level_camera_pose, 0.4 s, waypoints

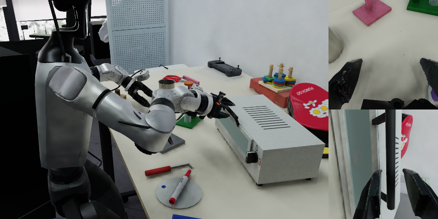R 186 365 786, 80 39 46, 40 -91 7, 29. L -53 478 1115, 79 58 -18, -22 1 -98, 83. Camera 510, 0 42 91, 100 0 0
R547591447580539546540409507029 L487619529579558482478501402083

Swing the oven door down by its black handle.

R547592446580539545541409507019
